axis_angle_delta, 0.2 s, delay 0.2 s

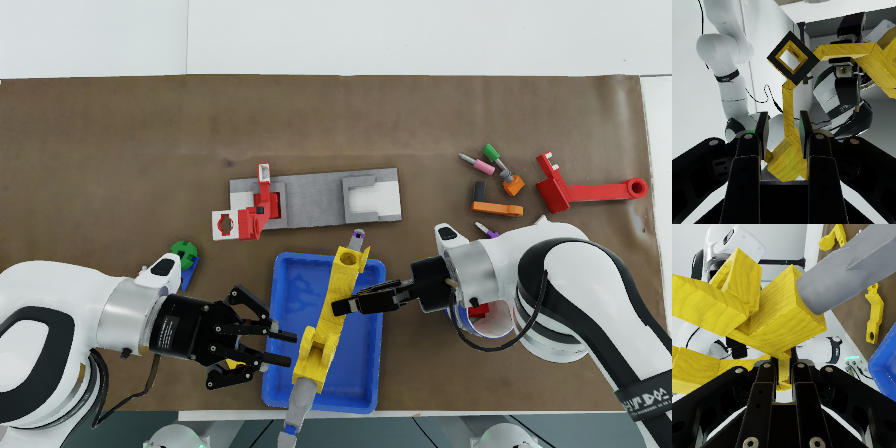R 400 -4 302, -24 96 -14, 6 -13 -99, 11. L 351 72 357, -25 -96 -15, 96 -27 10, 30. Camera 459 2 858, 12 0 -99, -1 -100 0

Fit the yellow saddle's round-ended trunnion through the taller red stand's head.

right position: -0.2 -0.1 0.0; rotation: -0.97 0.24 -0.03 0.3; gripper: 0.0
left position: -0.3 -2.5 -0.2; rotation: 0.40 -0.51 -0.76 1.0; gripper: 3.0
